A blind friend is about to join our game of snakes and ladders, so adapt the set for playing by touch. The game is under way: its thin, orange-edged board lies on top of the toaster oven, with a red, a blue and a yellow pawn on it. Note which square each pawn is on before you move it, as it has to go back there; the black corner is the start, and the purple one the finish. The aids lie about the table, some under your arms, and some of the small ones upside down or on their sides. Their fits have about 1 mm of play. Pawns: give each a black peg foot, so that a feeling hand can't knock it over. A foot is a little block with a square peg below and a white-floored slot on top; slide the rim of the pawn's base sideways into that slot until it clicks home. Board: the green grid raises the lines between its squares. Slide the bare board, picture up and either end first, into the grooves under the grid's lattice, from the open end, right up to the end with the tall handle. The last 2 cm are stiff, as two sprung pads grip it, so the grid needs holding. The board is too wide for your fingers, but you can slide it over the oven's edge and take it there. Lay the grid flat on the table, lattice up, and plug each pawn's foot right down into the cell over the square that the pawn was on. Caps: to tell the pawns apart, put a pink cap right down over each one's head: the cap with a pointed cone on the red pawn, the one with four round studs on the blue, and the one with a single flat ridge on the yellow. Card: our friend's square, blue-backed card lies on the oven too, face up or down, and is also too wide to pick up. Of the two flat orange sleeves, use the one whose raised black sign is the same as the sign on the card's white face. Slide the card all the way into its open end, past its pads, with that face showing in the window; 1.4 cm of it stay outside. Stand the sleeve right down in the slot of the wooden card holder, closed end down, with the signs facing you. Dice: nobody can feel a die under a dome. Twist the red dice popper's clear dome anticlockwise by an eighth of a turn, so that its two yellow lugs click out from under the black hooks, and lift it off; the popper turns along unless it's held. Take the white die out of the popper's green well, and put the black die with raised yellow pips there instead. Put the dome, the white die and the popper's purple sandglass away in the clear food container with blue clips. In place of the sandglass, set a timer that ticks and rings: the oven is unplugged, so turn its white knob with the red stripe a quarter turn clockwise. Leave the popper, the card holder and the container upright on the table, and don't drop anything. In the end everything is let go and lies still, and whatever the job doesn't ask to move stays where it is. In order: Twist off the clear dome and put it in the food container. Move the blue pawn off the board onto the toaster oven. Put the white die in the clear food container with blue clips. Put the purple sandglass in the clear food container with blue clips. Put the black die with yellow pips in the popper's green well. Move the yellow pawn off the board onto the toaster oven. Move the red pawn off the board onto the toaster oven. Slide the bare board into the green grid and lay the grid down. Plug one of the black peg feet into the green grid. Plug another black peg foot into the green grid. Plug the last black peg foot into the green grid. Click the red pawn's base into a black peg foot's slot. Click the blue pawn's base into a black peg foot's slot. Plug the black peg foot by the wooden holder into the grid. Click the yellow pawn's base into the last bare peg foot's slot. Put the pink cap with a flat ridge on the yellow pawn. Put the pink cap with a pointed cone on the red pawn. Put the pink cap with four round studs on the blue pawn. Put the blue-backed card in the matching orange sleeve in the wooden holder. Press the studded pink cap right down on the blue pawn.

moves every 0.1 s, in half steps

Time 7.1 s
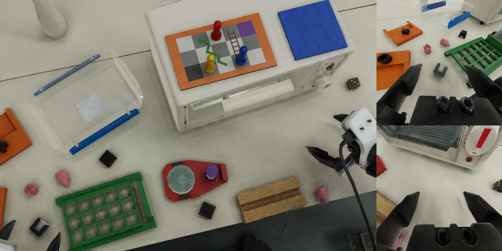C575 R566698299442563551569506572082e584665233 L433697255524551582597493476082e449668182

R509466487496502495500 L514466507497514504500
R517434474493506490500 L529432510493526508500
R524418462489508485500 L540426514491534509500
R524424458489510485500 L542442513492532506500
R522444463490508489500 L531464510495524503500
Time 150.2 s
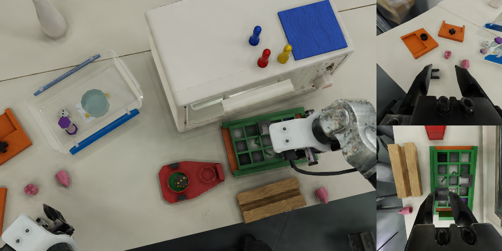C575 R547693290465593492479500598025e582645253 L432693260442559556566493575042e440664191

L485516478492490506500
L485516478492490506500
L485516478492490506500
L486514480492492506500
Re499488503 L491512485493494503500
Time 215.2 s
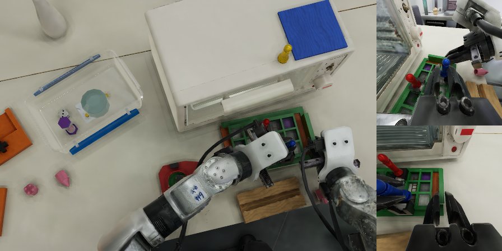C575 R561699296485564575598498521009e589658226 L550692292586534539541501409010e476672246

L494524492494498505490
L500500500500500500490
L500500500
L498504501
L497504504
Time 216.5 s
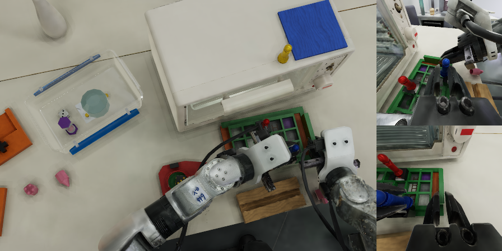C575 R561699296485564575598498521009e589658226 L551692291587533536539500408010e476672246

L488506517
L488508517
L488508517
L490508516
L492508515
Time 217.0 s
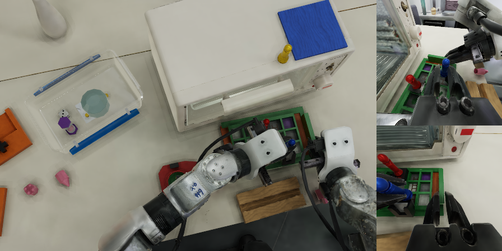C575 R561699296485564575598498521009e589658226 L550693293586534537540499408010e476671246

L492508515
L496498515
L499490516
L495490518502494499490
L493490519503488501490
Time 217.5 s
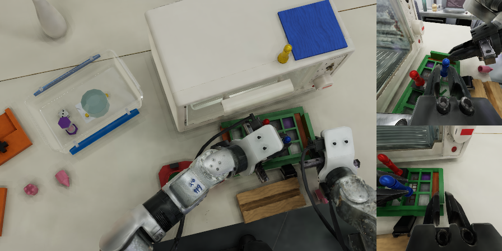C575 R561699296485564575598498521009e589658226 L548695295585536538541498409010e477671247

L492490519500480504490
L492488519500476504490
L495492513498482501490
L499492507500492500490
L500492504
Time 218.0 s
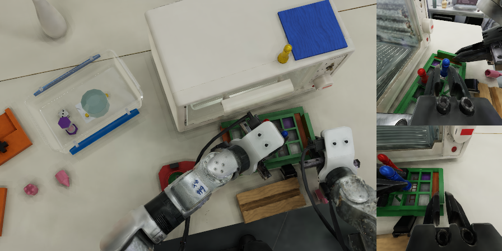C575 R561699296485564575598498521009e589658226 L547695297579539547551499414010e477671246

L502492504
L500490504
L500490504
L500490504
L502492504
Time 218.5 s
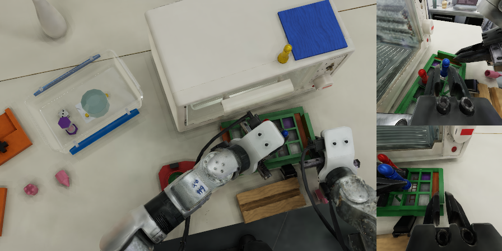C575 R561699296485564575598498521009e589658226 L547694298579539547551499414010e476671246

L501496502
hold
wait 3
L495492485
L488484470
L480486452499504498490
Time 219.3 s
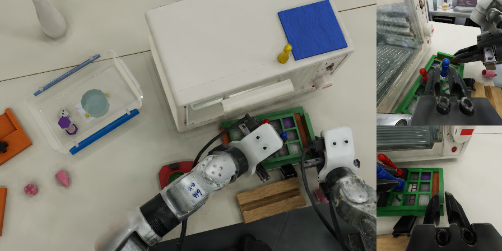C575 R561699296485564575598498521009e589658226 L545692295579538548552500414010e474672246

L474492450
L482496462
L486500467
L484506470498504501490
L482508471
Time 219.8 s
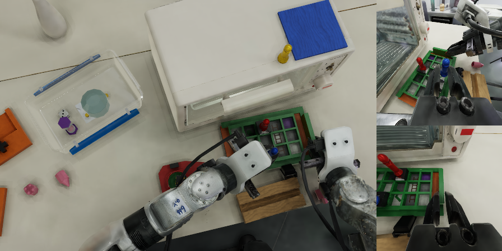C575 R561699296485564575598498521009e589658226 L541691288580537546550500413010e467674242

L486508476
L492506484
L492512488
L492516488
L491520486
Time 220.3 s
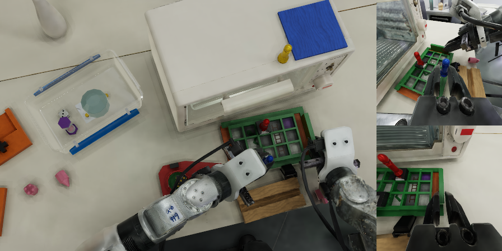C575 R561699296485564575598498521009e589658226 L539692285581537545549499413010e465675240

L492516488
L492516488
L493512494
L496510497
L497508499
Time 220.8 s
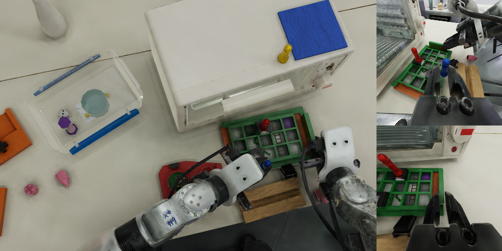C575 R561699296485564575598498521009e589658226 L538693283581537545549499413010e464676238

L497508499
L497508499
L496508500
L496506500
L497504499
hold
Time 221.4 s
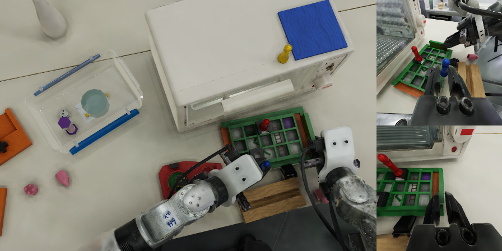C575 R561699296485564575598498521009e589658226 L538694283581538545549499413010e463676238

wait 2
L496504502500502500490
L493506503
L494508505
L496508506
L498508505
L499508507
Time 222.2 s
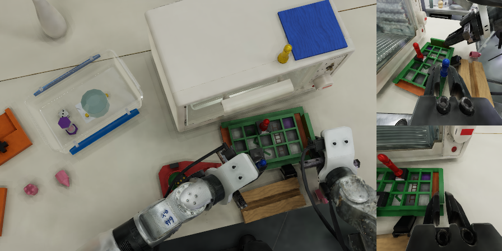C575 R561699296485564575598498521009e589658226 L537696284581538545549499413010e463676238

L499506507
L500506509
L501506506
L502508504
L501506502
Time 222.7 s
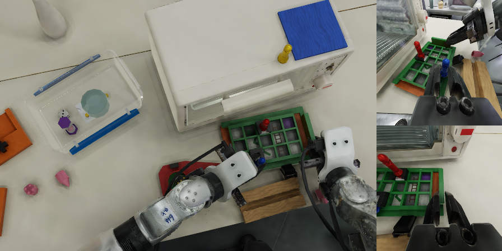C575 R561699296485564575598498521009e589658226 L537697285581537545549499413010e463676238

L500506500
L499506498
L499506498
L500506500
L500500500500500500490
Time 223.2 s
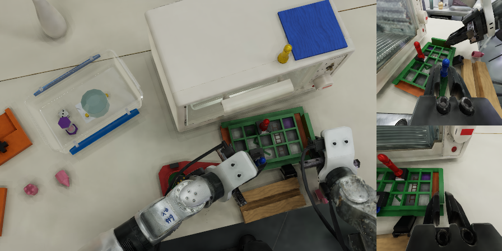C575 R561699296485564575598498521009e589658226 L537697286582537545549499413010e463676238

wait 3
L499500503
L497500504497500504490
L497500508
L497500512
L495500518
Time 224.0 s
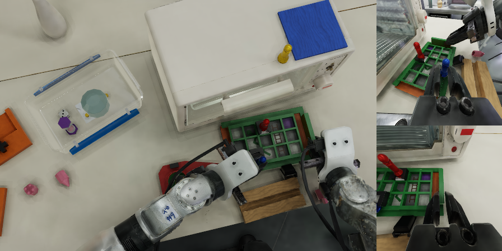C575 R561699296485564575598498521009e589658226 L537697286582538544547500412010e464676239

L494500520
L492500517
L500500500500500500490
L500500500
hold
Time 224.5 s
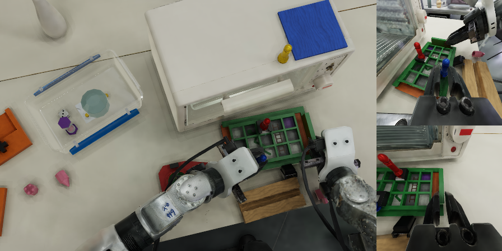C575 R561699296485564575598498521009e589658226 L537697287582538542546499411010e464675239

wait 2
L496500502
L494498501
L495498504
L496498506
L497498512
L495498518
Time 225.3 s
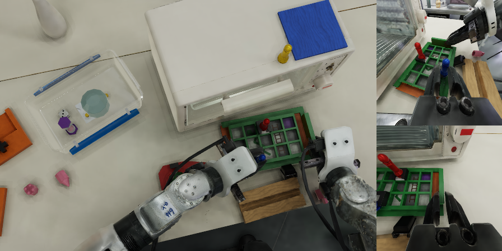C575 R561699296485564575598498521009e589658226 L537697287583538542545499411010e464675240

L492498521
L492498521
L493498519
L494498516
L493498514
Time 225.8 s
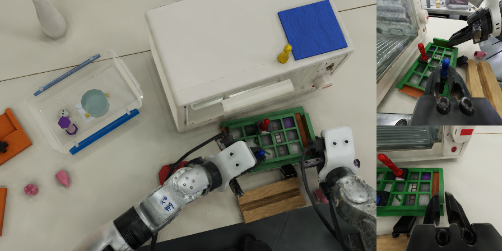C575 R561699296485564575598498521009e589658226 L536697289583538541544499410010e464674241

L494500512
L495498509
L495498509
L497498504
hold
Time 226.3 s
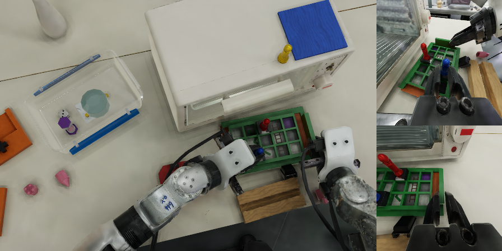C575 R561699296485564575598498521009e589658226 L536697290582538542546499411010e464674241

hold
L500492500
L500486500
L504478500
L512470501
L529470506
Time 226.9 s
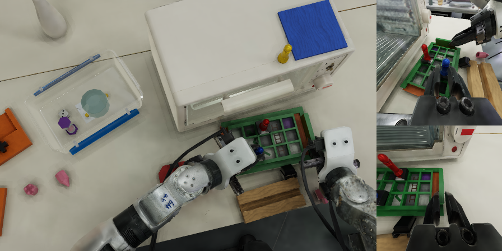C575 R561699296485564575598498521009e589658226 L536696290581541542547499412010e465673242

L539474508
L535478508
R495500498 L537480504504504494490
R492498497 L541482503504504494490
R492498497 L543482502504504494490
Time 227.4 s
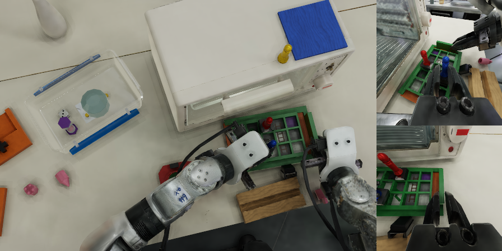C575 R562699296487564576598497519009e589658225 L541695293580542543549498413011e469672244

R492498497 L534484497504504494490
R490498498 L531484494506506493490
R488498499 L532484494506506493490
R488498499500494504492 L535486495506506493490
R486498498500494504492 L537488494504506494490
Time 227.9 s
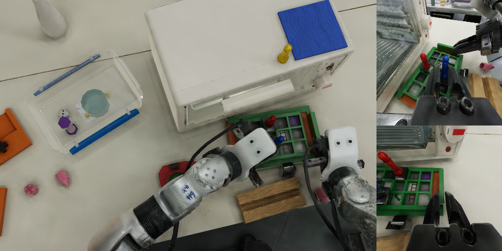C575 R562699296487564575598497519009e589658225 L545694293580540544549498413010e472672245

R483498497500492504492 L536490492503508496490
L518494500
L511492499505504497490
L509492496505504497490
L509490496505504497490
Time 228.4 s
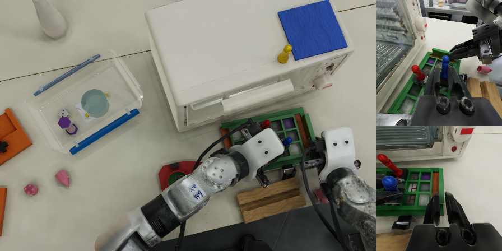C575 R561699296485564575598498521009e589658225 L547694293581540543548498412010e475672246

L509492496
L509492496
L507492497
L505494497
L504496498
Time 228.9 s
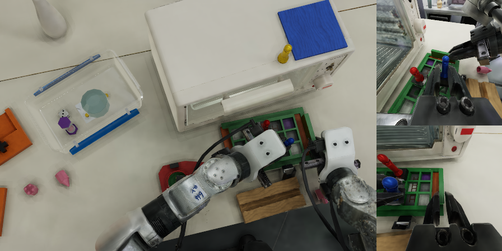C575 R561699296485564575598498521009e589658225 L548694293582539543547499412010e475672246

L502496499
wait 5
L504498498506504490490
L508494498515510480490
L510494498521512475490
L510498498521514475490
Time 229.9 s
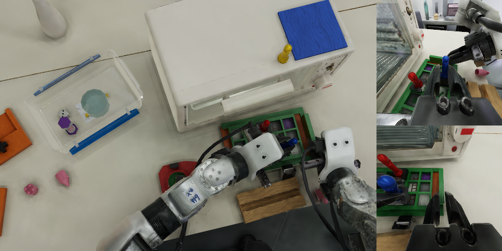C575 R561699296485564575598498522009e589658225 L550692293588525540541502409010e476673244

L513498494523514474490
L513502494523514474490
L507504497514508482490
L498506501506504493490
L494508501
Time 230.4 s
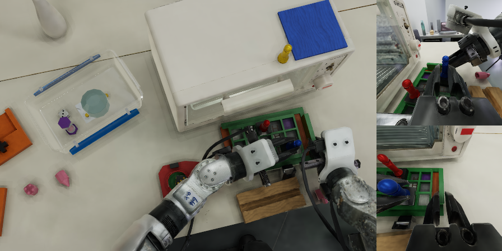C575 R561699296485564575598498522009e589658225 L552691292593509536535507407010e480675243

L498506496
L499504498
L499504498
L501504497
L501504497
L501504497
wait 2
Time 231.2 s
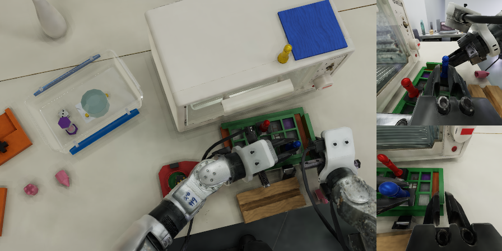C575 R561699296485564575598498522009e589658225 L552692292593509535535507406010e480675243

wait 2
L498504501
L497506499
L497508499
L497506499
L498508501
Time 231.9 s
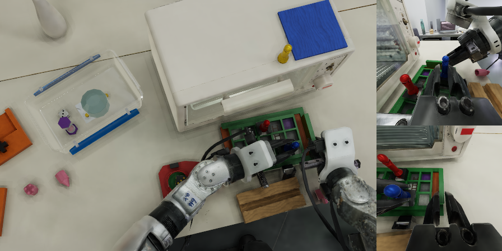C575 R561699296485564575598498522009e589658225 L551693292593509535535507407010e480675242

L500508500
L500510500
L500510500
L500506500
hold
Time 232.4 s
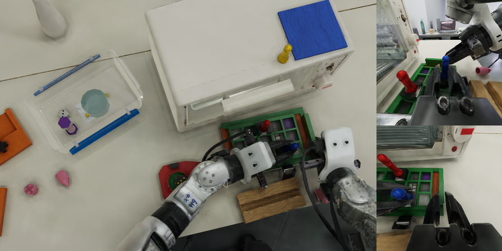C575 R561699296485564575598498522009e589658225 L551695292593509535535507407010e482675242

hold
hold
L498500501502500499522
L498500501500500500522
L498500501500500500518
hold
